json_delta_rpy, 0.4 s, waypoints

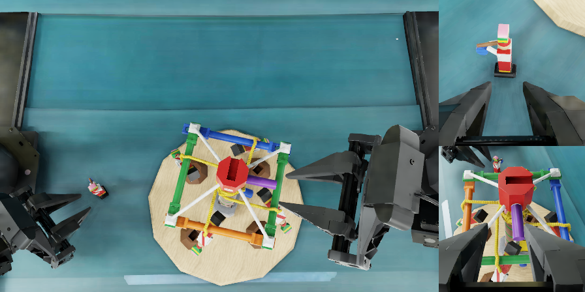R -77 -84 287, 22 84 -50, 97 -26 -1, 33. L -59 272 38, 55 -68 -48, -77 -64 1, 28. Camera -160 12 775, 28 -1 -96, 0 -100 1

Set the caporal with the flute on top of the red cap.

{"right": {"position": {"x": -0.1, "y": 0.1, "z": 0.2}, "rotation": {"roll": -0.1, "pitch": 0.0, "yaw": 0.1}, "grip": 0.49}, "left": {"position": {"x": 24.8, "y": -22.8, "z": -14.9}, "rotation": {"roll": -0.1, "pitch": -0.4, "yaw": -2.9}}}
